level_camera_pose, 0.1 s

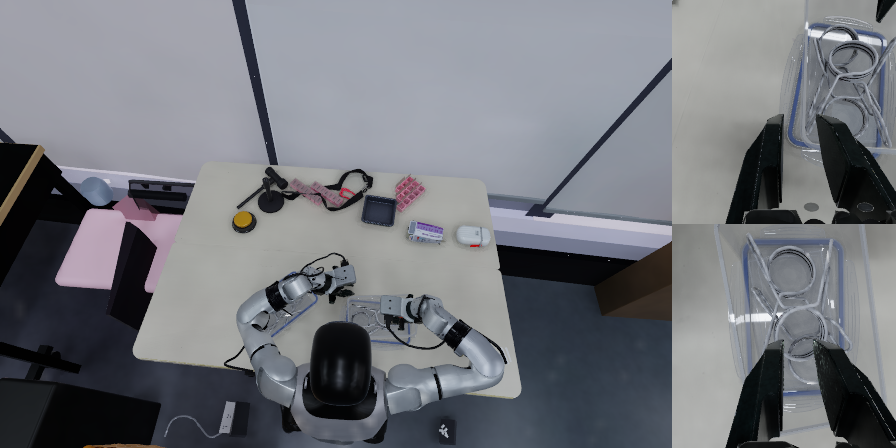R 161 1064 303, -46 88 9, 11 -5 99, 20. L 50 1052 379, 71 70 7, 11 -1 -99, 22. Camera 1175, 0 87 49, 100 -1 0
R540766326454588509511495599020 L512763345571570507511499401022

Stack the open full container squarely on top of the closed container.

R544765322447585504505498600024 L521764343571571503505499400022
